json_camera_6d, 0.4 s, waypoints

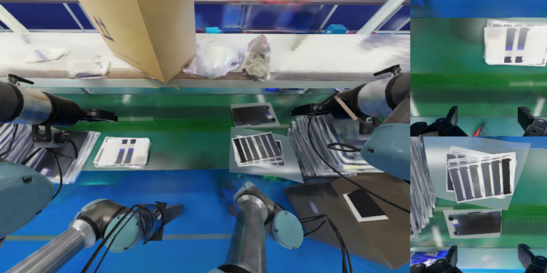R 366 -86 422, 1 -4 100, -100 4 1, 88. L -372 -64 422, -2 -1 100, -100 1 -2, 87. Camera 767, 1 -47 -88
{"right": {"position": [0.366, -0.086, 0.422], "rotation": [0.038, 0.999, 0.036, -0.999, 0.038, 0.008], "gripper": 0.088}, "left": {"position": [-0.372, -0.064, 0.422], "rotation": [0.011, 1.000, 0.010, -1.000, 0.011, -0.025], "gripper": 0.087}}

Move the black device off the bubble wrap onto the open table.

{"right": {"position": [0.390, -0.086, 0.493], "rotation": [-0.133, 0.990, 0.045, -0.987, -0.137, 0.083], "gripper": 0.080}, "left": {"position": [-0.320, -0.060, 0.484], "rotation": [0.217, 0.976, -0.005, -0.976, 0.216, -0.039], "gripper": 0.081}}
